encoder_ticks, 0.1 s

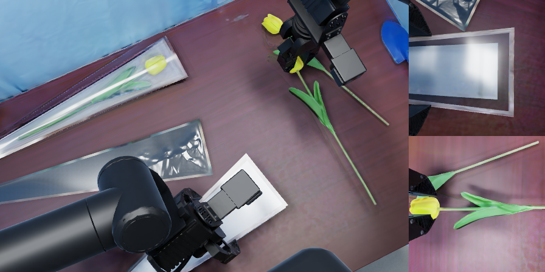R joints -84 -46 103 -66 45 -64 39, 450 -301 67, -3 0 -100, -5 100 0, 27. L joints -69 26 -96 -119 101 65 42, 239 -30 62, 6 -28 -96, -97 -23 1, 96. Camera 162 28 1090, 22 -10 -97, -43 -90 0
1088,1521,3224,1302,2557,1323,2493,27,1263,2348,954,699,3202,2788,2521,96

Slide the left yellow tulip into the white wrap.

1107,1462,3224,1260,2451,1398,2585,21,1263,2348,954,699,3202,2788,2521,84
